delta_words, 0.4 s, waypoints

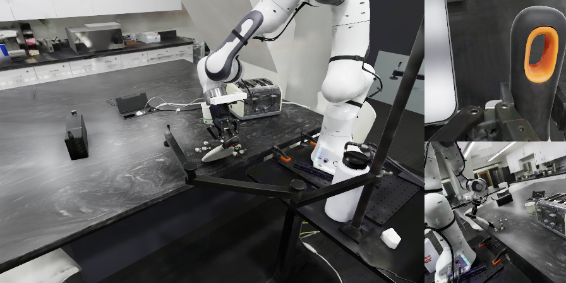R 65 543 876, 27 79 -55, -90 0 -45, 34. Camera 710, 0 52 86, 100 0 0

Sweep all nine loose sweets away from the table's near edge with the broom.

R left 30 down 21 away 47 tipaway 5 ccw 1 tipleft 3 close 34
